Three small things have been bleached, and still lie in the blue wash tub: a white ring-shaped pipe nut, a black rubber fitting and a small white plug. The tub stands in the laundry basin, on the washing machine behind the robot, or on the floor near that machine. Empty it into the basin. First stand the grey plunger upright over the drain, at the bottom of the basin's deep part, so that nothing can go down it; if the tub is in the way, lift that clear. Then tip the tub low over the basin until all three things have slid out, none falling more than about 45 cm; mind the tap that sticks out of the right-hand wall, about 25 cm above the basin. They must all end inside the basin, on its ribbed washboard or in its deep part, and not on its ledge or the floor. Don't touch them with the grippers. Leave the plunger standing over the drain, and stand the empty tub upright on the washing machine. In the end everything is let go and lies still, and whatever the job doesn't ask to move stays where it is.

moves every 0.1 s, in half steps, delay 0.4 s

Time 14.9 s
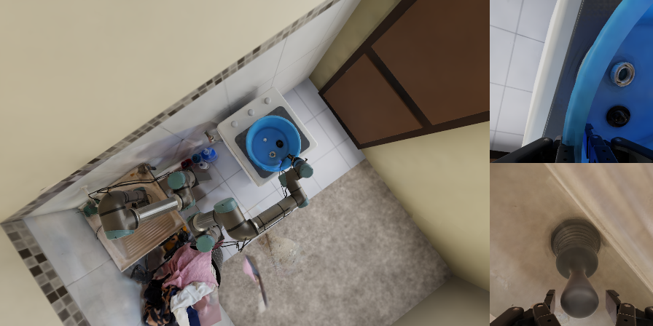C587 R280894180456590506490502400062 L588835278499595533422479559013

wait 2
R507482497 L500484500
R515466496 L502466501
R529428501496498499500 L502436501
R542398503492496497500 L502408501
R549364521480490490500 L500398500501500498489
R552340537469484485500 L498398499501500498491
R549322555457480484500 L497418500501500498491
R546312566449476485500 L497440500501500498491
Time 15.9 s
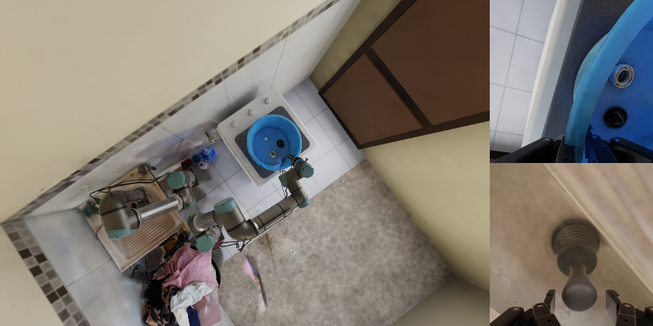C587 R281889180456590505491501400062 L588831278499595532422479559009

R541306569448476490500 L499462502
R538304567449476495500 L499476502
R532300562458478500500 L500486500
R526298556466480503500 L500490500
